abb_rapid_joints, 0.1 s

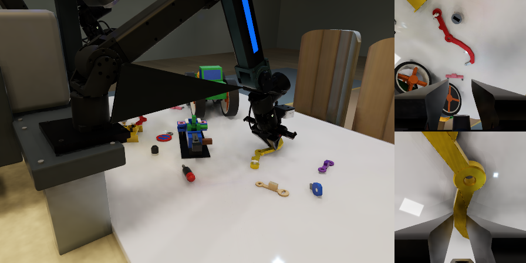R joints 0 148 84 2 0 0, 511 -252 19, 44 2 -90, 1 100 2, 15. L joints 11 65 30 -28 7 -9, 248 277 224, 42 -1 -91, -27 95 -13, 31. Camera -146 -737 383, 56 74 -37, 79 -61 0
T_ROB_R: MoveAbsJ [0.1,147.6,84.1,2.0,0.0,-0.3], vmax, fine, tool0;
T_ROB_R: g_MoveTo 14.7;
T_ROB_L: MoveAbsJ [11.0,64.6,29.9,-28.5,6.7,-9.2], vmax, fine, tool0;
T_ROB_L: g_MoveTo 31.4;

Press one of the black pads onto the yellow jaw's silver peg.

T_ROB_R: MoveAbsJ [0.2,147.8,84.2,1.6,1.0,0.0], vmax, fine, tool0;
T_ROB_R: g_MoveTo 0.0;
T_ROB_L: g_MoveTo 30.8;
